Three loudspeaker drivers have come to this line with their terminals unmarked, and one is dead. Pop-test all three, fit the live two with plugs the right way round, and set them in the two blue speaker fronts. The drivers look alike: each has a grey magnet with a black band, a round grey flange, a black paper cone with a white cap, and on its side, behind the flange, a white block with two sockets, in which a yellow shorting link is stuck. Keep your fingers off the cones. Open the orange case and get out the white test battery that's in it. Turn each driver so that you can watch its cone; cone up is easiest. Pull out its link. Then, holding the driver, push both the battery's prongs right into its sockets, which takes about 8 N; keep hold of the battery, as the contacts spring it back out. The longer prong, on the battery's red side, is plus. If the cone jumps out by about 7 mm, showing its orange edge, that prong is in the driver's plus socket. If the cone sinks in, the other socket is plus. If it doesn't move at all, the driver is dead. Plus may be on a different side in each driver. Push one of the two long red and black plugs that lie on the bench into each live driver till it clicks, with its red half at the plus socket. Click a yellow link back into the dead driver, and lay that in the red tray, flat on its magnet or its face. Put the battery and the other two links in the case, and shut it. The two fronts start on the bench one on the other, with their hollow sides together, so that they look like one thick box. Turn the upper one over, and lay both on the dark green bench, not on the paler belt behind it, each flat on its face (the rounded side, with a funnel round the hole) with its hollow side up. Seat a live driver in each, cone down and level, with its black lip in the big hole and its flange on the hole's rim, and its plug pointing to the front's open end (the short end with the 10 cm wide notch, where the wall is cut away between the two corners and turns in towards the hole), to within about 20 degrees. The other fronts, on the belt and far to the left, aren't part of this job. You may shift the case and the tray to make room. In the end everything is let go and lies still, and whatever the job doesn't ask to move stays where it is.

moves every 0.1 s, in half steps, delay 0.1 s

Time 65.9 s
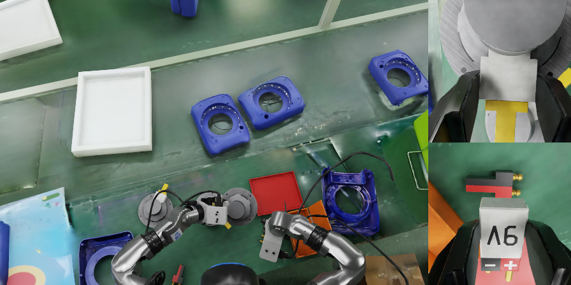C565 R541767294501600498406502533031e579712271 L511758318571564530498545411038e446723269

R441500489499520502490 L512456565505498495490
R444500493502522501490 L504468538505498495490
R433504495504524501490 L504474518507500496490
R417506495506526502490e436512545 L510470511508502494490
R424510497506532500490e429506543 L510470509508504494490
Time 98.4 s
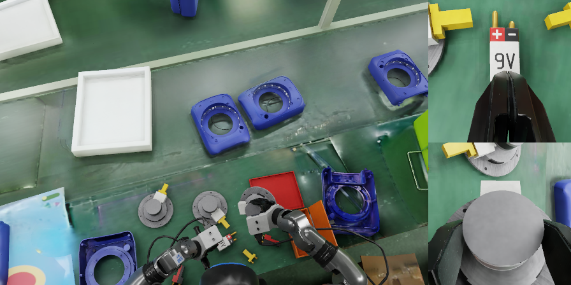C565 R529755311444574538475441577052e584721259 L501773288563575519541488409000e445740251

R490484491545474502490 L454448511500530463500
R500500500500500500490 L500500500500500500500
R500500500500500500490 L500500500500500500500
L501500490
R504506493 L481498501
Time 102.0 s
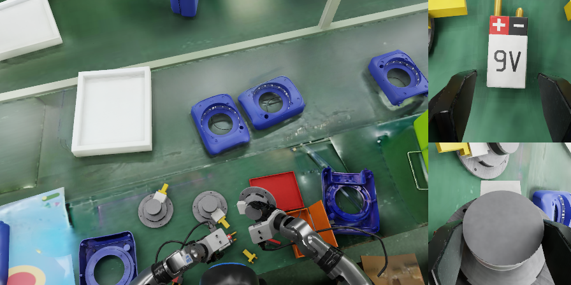C565 R529754310441568544470432567052e586720255 L504784289550582528551499414047e450744253

L509514506
L509514506
L507510504
L505504503
hold
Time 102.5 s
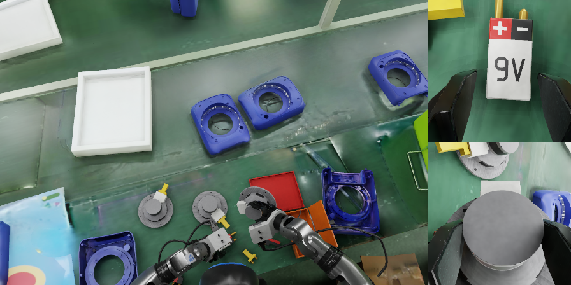C565 R529754310441568544470432567052e586720255 L506787290549582528551499414047e451744253

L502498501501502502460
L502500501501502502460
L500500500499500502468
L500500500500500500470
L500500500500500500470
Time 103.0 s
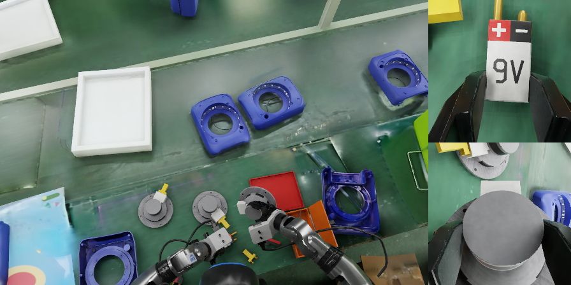C565 R529754310441568544470432567052e586720255 L506787290549582528551499414031e451744254

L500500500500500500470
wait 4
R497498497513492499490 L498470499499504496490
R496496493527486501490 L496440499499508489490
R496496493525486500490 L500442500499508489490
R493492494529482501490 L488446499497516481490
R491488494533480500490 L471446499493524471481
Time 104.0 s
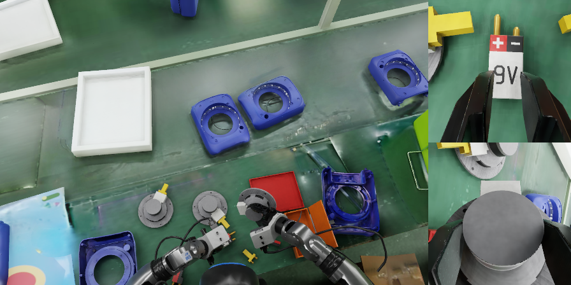C565 R528754309437561548466423554052e587719252 L504779290555580524546495411000e447740254

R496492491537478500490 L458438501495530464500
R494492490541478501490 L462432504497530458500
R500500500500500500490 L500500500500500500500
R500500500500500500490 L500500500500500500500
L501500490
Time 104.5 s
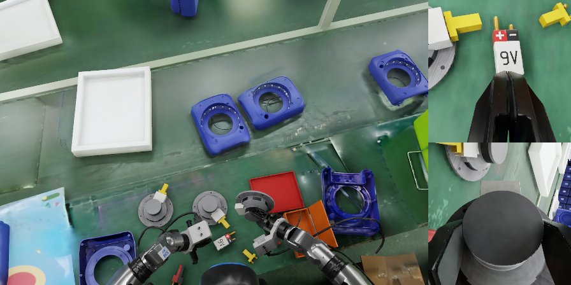C565 R528753308433554552461416537052e588719250 L499772290568572514534487407000e438732251

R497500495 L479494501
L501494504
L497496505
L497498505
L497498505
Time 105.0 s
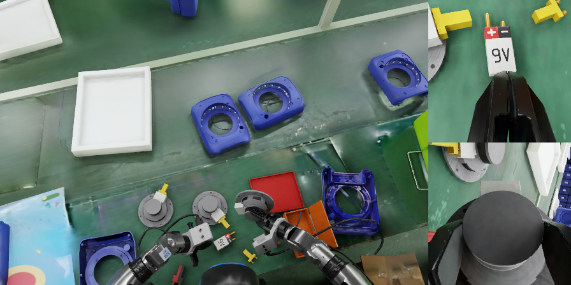C565 R528753308432552552462415536052e588719250 L498772289568572512532486406000e438732252

L497498503
hold
hold
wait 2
L515508500504492509529
L525514498506484518529
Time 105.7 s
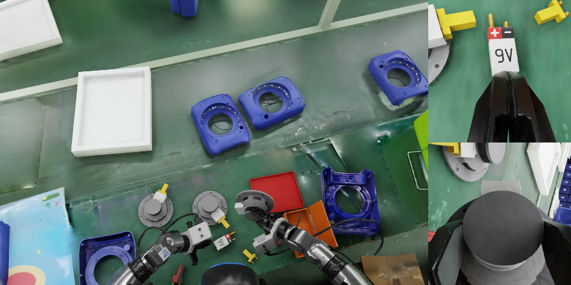C565 R528753308433552552462415536052e588719250 L498772289567573515534487407009e439733252

L526516496505484520520
L512520495504488518521
L502522499505492514519
L505520497503494511510
L505522495502496509500
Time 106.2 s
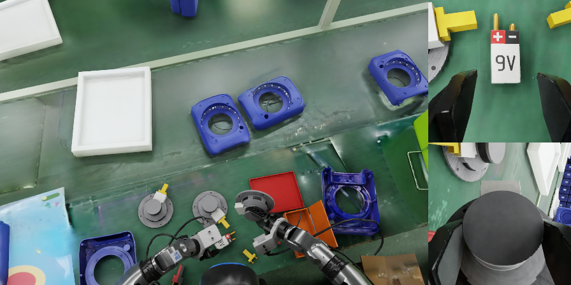C565 R528753308433552552462415537052e588719250 L502775289557579523544494410047e444738254

L505520497502496509500
L505520497502496509500
L505520497502496507500
L501514496501498504500
L501508498
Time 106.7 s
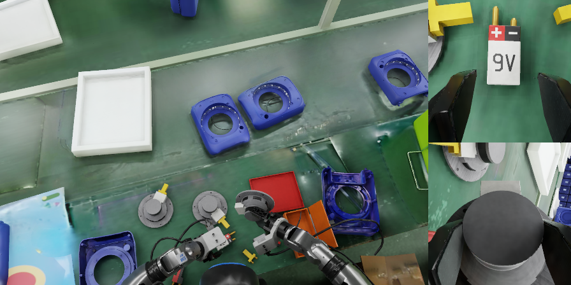C565 R528753308433553552462415537052e588719250 L502779289553581526547497412047e446740254

L504502499
L504502499
L504502499
hold
hold
hold
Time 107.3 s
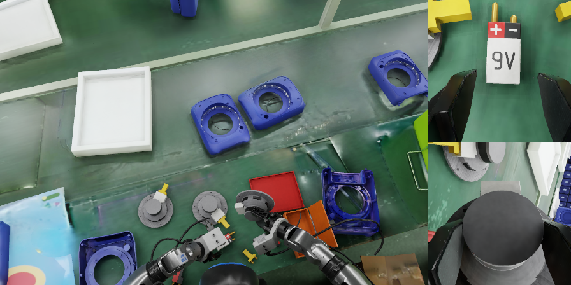C565 R528753308433553552462415537052e588719250 L503779288553581526547497412047e446741254

hold
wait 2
L505512505501498502500
L508522508
L510526511501498504500
L508522510
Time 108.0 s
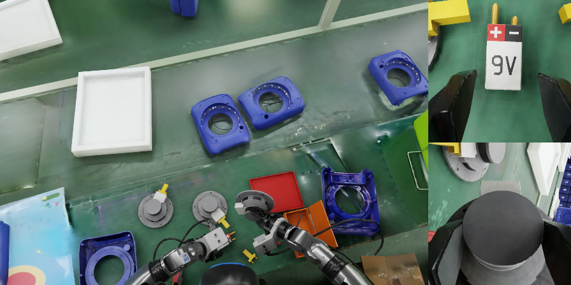C565 R528753308433553552462415537052e588719250 L504782289552581527548498412047e448742254

L506516508
L505514505
L507514504
L509514504
L509514504
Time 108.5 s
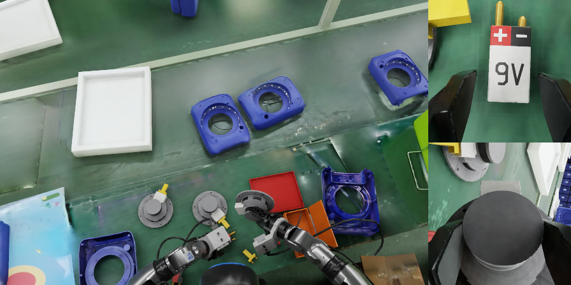C565 R528753308433553552462415537052e588719250 L505785291550582527549500413047e450743255

L508508502
L504504501
hold
L502500499500500500460
L502500499500500500460
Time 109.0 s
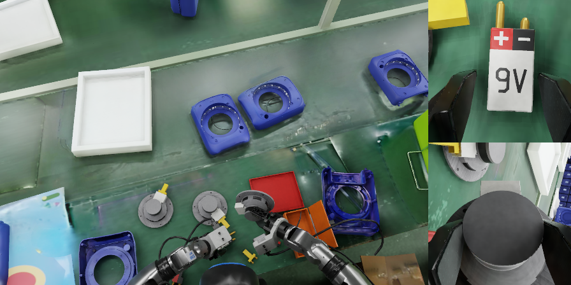C565 R528753308433553552462415537052e588719250 L506787292550582527549500413040e451743255

L502500499500500500468
L501500498500500500470
L501500498500500500470
L501498498500500500470
hold
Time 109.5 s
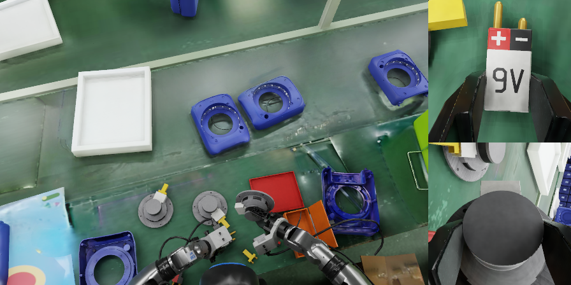C565 R528753308433553552462415537052e588719250 L506787291550582527548500412031e451743255

hold
hold
hold
R497496497515492500490 L501478502
R496494493527484501490 L500458500
R495494488535478499490 L498438499498506493490
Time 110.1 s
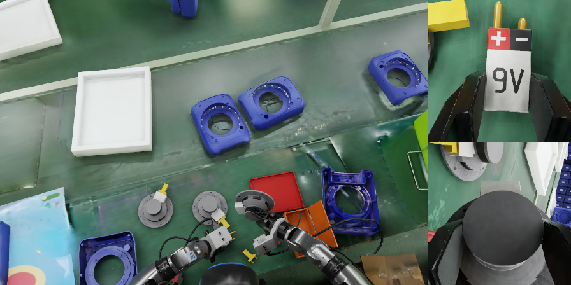C565 R528753308431550553462413532052e588719249 L506785292550582528549500413031e450743255

R495494488537478500490 L494426500498514485490
R495494488539478500490 L480432499496522476490
R495494488539478500490 L471440499494526469490
R493496488539476500490 L465446501495528464490
R493496488537478500490 L462446504498528462490
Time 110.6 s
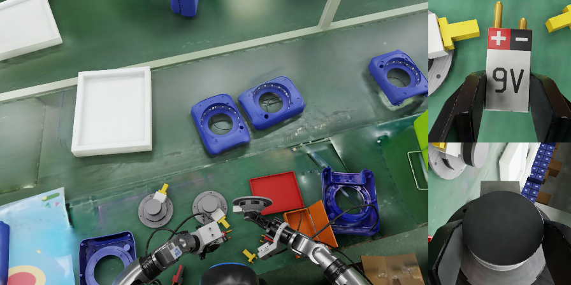C565 R527751305422532553459409496052e588720247 L501771291566574515534488407031e442734255

R493496486537478500490 L457452507500528463490
R493496486537478500490 L458452510500528463490
R495496488539478500490 L468456512499528465490
R497496489539480500490 L476460512498528467490
R494494490537480500490 L501464513499522473490
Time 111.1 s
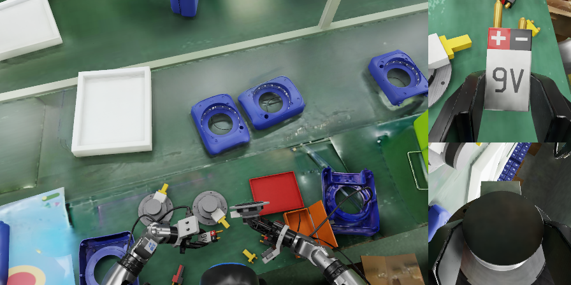C565 R526750303414520547462414467052e587722247 L494763291583555498511479403031e436728251

R494494492533482500490 L518468511501514482490
R495494495527486501490 L523474506499508489490
R498494493529486499490 L514486504498504493490
R496492491535482501490 L503492503
R494492490539480500490 L497496505
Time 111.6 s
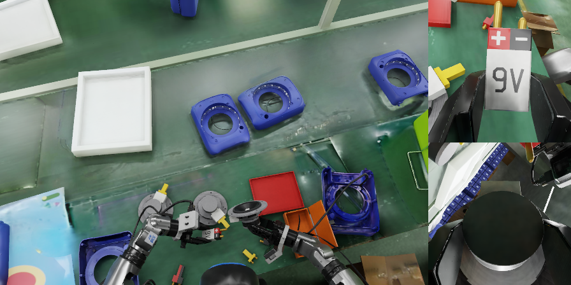C565 R525749300408510539468425443052e586724248 L498758292589545489499478402031e439730255

R494494490539478500490 L497494505
R495494488539478500490 L497494505
R495496488539478500490 L499494504
R495496488541480501490 L497496503
R495494488541480501490 L497496503
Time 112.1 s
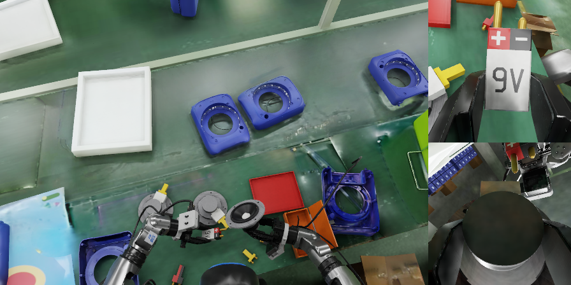C565 R524748298403500524480445419052e584727250 L498758292589544489499478402031e439730255

R495494488541480501490e491500527 L497498503
R497494489539478500490e492496531
R497496487539478500490
R497498487537480501490
R496498491525488500490
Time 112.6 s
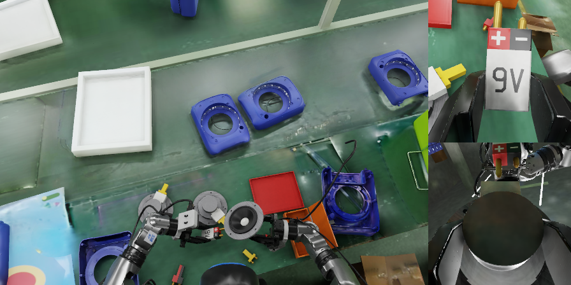C565 R523747295400495507495471404052e582728255 L497758292589544489499478402031e439730255

R499498498512494501490e497496512
hold
R499498504
R499496504
R499496504
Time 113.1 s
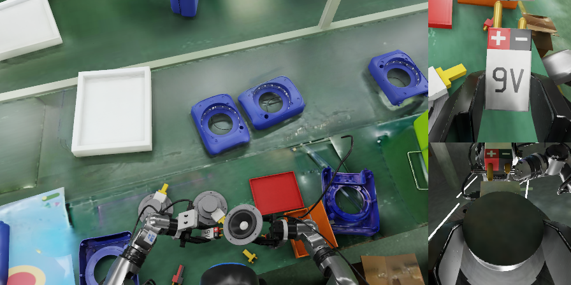C565 R523747294400495502500479402052e581729257 L497758292589544490499478402031e439730255

R499494504
R499496504
hold
hold
hold
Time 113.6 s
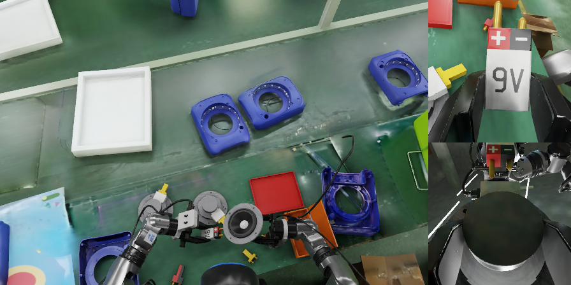C565 R523746295400494502499479402052e581728257 L497758292589544490500478402031e439730255

hold
L499494502
L499486504501500502490
L499488504
L502494499
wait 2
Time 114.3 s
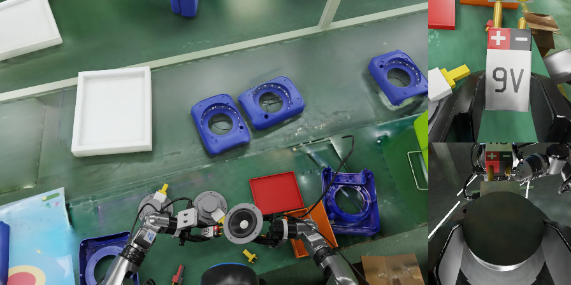C565 R523746295400494502499479402052e581729257 L497756293588546490500479402031e438729256

hold
hold
L510496501499498498490
L520492503
L522490502
L522490502
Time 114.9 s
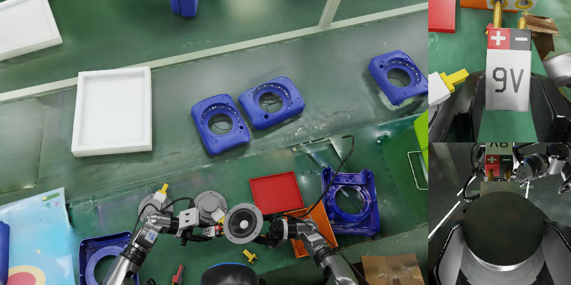C565 R523746295400494502499479402052e581728257 L499755293589545491500479402031e439729256

R499502498e505484512 L521488499499502496490
R497504495e504482516 L523486500500504494490
R498508491 L521486499502504494490
R496508491 L517488498502504494490
R496508493497496497490 L519486499503504495490
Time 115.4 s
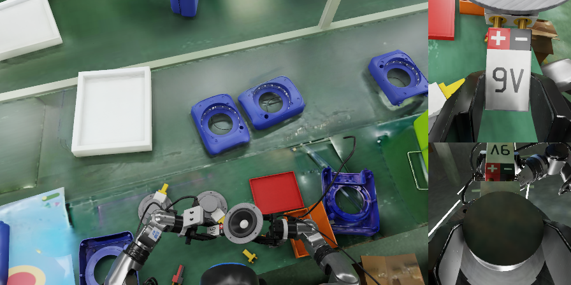C565 R523746295400493503498480402052e581726259 L502754294589544490500478403031e440729258

R494508490497496497490 L523482498504504493490
R494508490495494497490e501488513 L526480496504506491490
R495508488495494497490e500486515 L528478497504506491490
R495508486494494498490 L523478498504506491490
R495510486 L519482497504506493490
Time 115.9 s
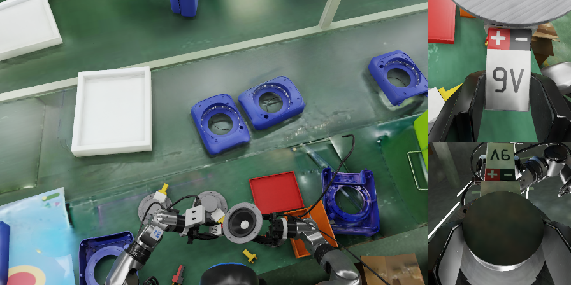C565 R523746295400494503499480402052e581724260 L503753294589544491501477403031e440730259

R495508488 L518482496504506491490
R494508490 L518482496506506491490
R494508490 L517482498506506491490
R494508490 L518482496506506491490
R494508490 L517482498506506491490
R494508490 L517482498506506491490
R494508490 L517482498506506491490
R492508490 L517482498506506491490
R492508490 L517482498506506491490
R492508490 L517482498506506491490
R494508490 L517482498506506491490
R498504493498498499490 L503494497503504495490
R499500498500500500490 L492502498502502499490
R500498500 L490506497
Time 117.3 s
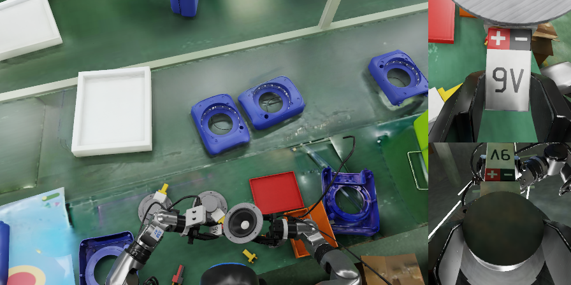C565 R523746295400493503498479402052e581724261 L503753294589544490501478403031e440730259

L484510498
L482510497
L482510497
Re499488510 L486508498
Re499488512 L482510499
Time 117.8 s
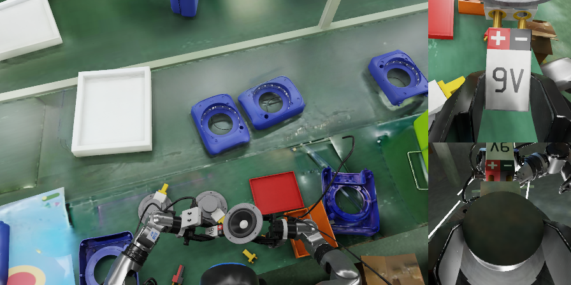C565 R523746295400494502499479402052e581724261 L500754293590543490499478402031e439730257

L482510499
R502502499 L482510499
R502500501 L488508499
L492506500
L496504499
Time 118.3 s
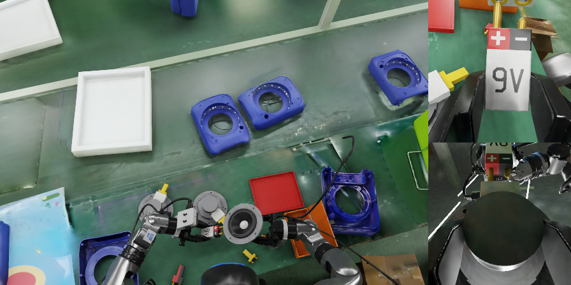C565 R523747294400494503499479402052e581723262 L497756293590543490499478402031e439730255

L496502499
L498502499
hold
hold
hold
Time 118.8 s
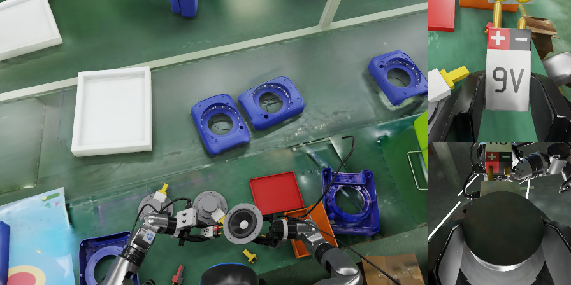C565 R523746295400494503499479402052e581723262 L497756293590543490500479402031e439730256

hold
L491516496504510507490
L481532493509522513490
R499490529 L495542486512532516490
R496480555501500498490 L515544481516536517490
R497486549 L517530484511524513490
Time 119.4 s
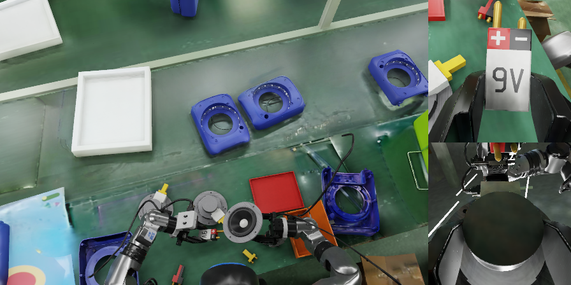C565 R523745297400494502500480402052e581722263 L496761292585550481488484402031e440730257

R499482549 L524530481511524513490
R499474558498502501490 L535532478513528514490
R499476549 L531524483510524511490
R504490526 L532528481511524513490
R502498507 L538534481515530514490
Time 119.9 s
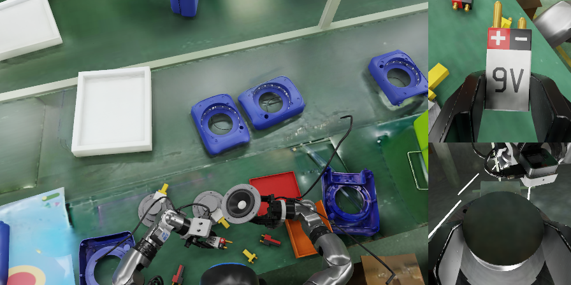C565 R522741308400495502499480402052e577722269 L502768288574560470469490405031e445733262

R499498504 L543542478518536517490
R499498504 L539544479518536519490
R499498504 L525546484518536519490
L518544486520536520490
L506544491518532517490
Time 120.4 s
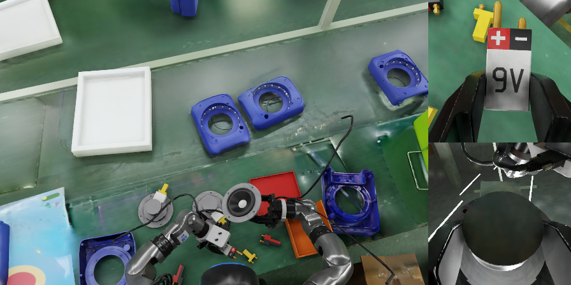C565 R522741308400494503498480402052e576722269 L509775284559571462448497415031e451735267

L500540494513528514490
L496534499510522511490
L498522499506514508490e510490515
L500516500505508505490e506492510
L503516497
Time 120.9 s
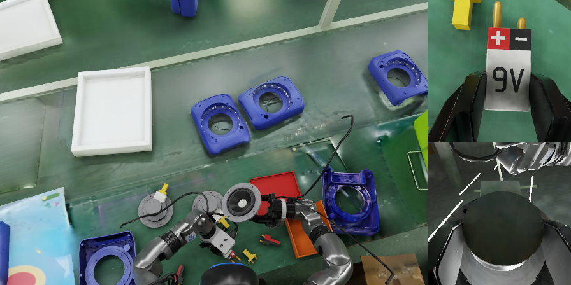C565 R522740308400494503498480402052e576722270 L509783283544580459434498425031e456735270

L505518497
L505518497
L505518497
L503514497
L502510499
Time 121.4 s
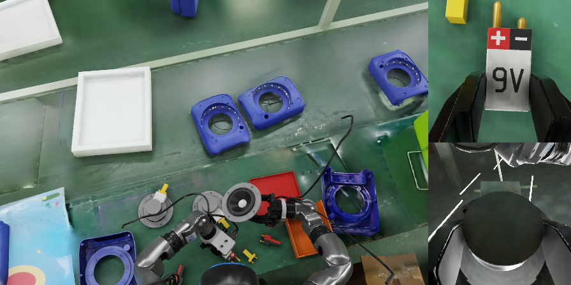C565 R522740308400494503498480402052e576722270 L509786283544580459434498425031e457735270

L504504499
L505502497
L505502497
L505502497
L503502497
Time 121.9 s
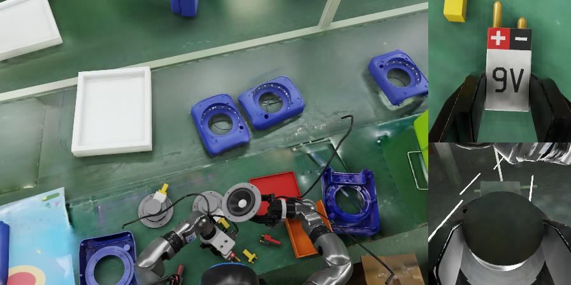C565 R522740308400494503498480402052e576722270 L509787283544580459434498425031e457736270

hold
hold
hold
hold
L500500500498500499514
L500500500498500499514
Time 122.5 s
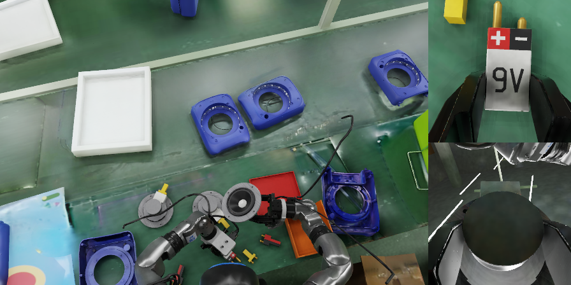C565 R522740308400494503498480402052e576722270 L509787283544580459434499425032e457736270

L500500500500500500512
hold
hold
hold
hold
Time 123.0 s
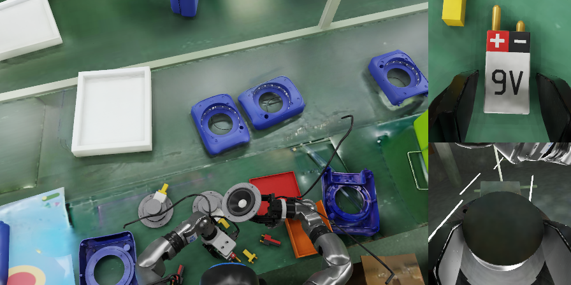C565 R522740308400494503498480402052e576722270 L509787283544580459433498425044e457735270

L498468501500504500500
L498436501502508501500
L491428496504524499500
L488438491506538500500
L473454487506544500500
L460460485508546500500
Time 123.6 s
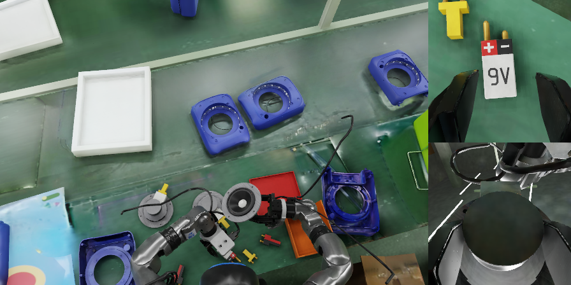C565 R522740308400494503498480402052e576722270 L507776282537582455423500436044e455730272

L447466482508548500495e475454508
L443468481508548500495e473448507
L437478473506548502494
L436488467504548499500
L435492472506550500500
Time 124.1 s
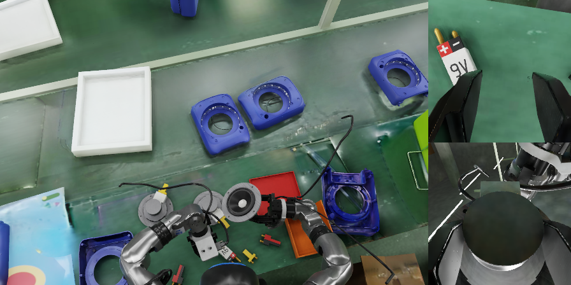C565 R522740308400494503498480402052e576722270 L492769278517585451405502470037e449721273

L434496476508550500500e479470492
L437506479508548502500e483472495
L439512480508546502500
L463514484504532501500
L470516490506530502500
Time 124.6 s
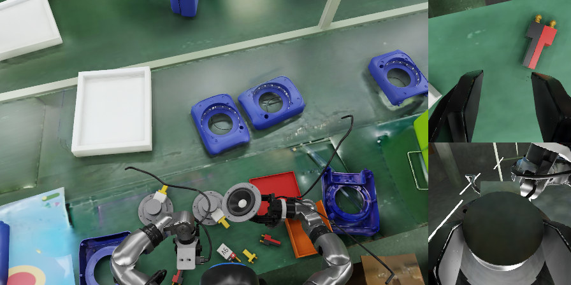C565 R522740308400494503498480402052e576722270 L480770274501588453400502501037e445718271

L471520492506530502500e503490505
L473522493504528501500e504486507
L481522495503522503500
L487524494501516502500
L494520498501512502500
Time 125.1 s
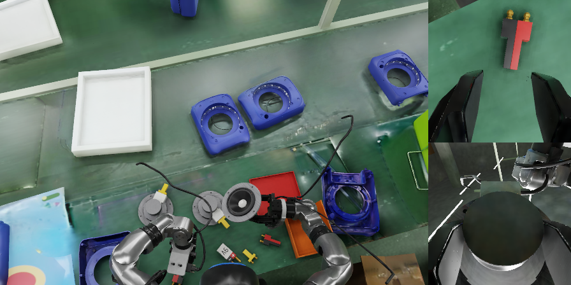C565 R522740308400494503498480402052e576722270 L475774273491590457402501522037e446716272

L494520500501510502500e510496511
L494518500501510502500e511492511
L490520499501510502500
L493516496499508502500
L496510499
